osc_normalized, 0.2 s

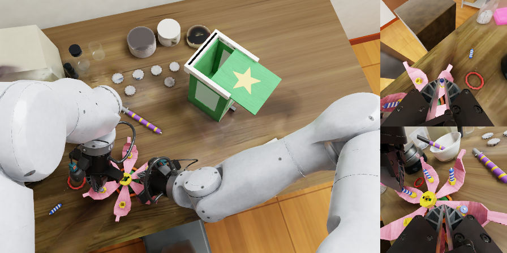R 270 37 44, 43 57 -70, 48 -80 -36, 0. L 262 143 71, -52 27 -81, 66 73 -18, 7. Camera 142 -34 870, 26 -11 -96, -27 -96 4

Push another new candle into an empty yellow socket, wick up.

[0.000, -0.003, 0.000, 0.000, 0.000, 0.000, 1.00, 0.003, -0.006, -0.019, 0.000, 0.000, 0.000, 1.00]
